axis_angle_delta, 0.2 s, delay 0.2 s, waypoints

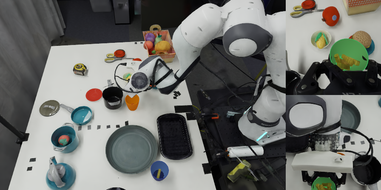R 515 -329 94, -8 -64 -76, -99 16 -3, 73. Camera 584 453 974, -6 -62 -78, -100 9 0

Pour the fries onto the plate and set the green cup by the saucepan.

position: -0.4 6.9 7.2; rotation: 1.00 -0.08 0.03 16.3; gripper: 3.4
